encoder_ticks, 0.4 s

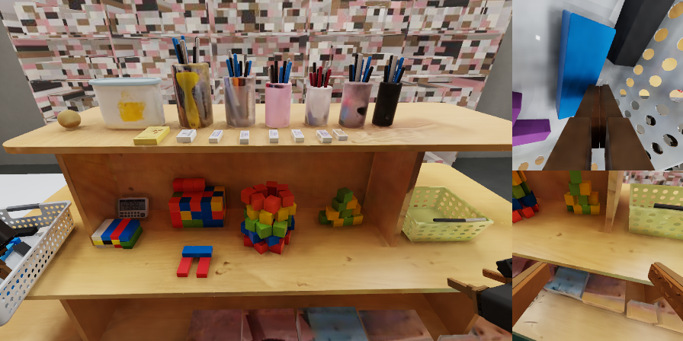R joints 138 -69 62 149 17 -108 -146, 437 -375 111, 85 24 -47, 26 -96 0, 72. L joints -49 23 46 -78 -140 84 -29, 492 557 35, -4 -57 -82, 49 -73 48, 0. Base. Camera 132 -3 482, 89 3 -45, 3 -100 -1
3615,1266,2750,3740,2244,818,392,72,1495,2306,2568,1158,450,3000,1722,0,0,0,2048

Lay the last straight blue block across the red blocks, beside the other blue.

3615,1266,2750,3740,2245,818,392,72,1542,2370,2574,1299,400,3044,1802,0,0,0,2048
